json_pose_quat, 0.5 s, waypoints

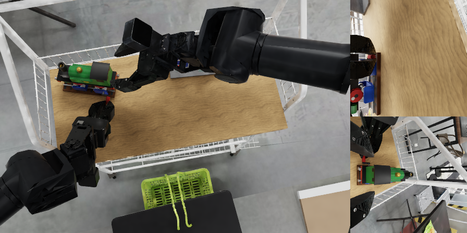R 539 49 207, 28 73 -63, 93 -36 0, 68. L 493 100 85, 66 -26 -71, 36 93 0, 10. Camera 205 -27 979, 23 -6 -97, -24 -97 0
{"right": {"position": [0.539, 0.049, 0.207], "rotation": [0.243, -0.742, -0.513, -0.356], "gripper": 0.068}, "left": {"position": [0.493, 0.100, 0.085], "rotation": [0.376, 0.171, 0.908, -0.071], "gripper": 0.010}}

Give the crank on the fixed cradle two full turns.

{"left": {"position": [0.494, 0.105, 0.099], "rotation": [0.376, 0.171, 0.908, -0.072], "gripper": 0.000}}
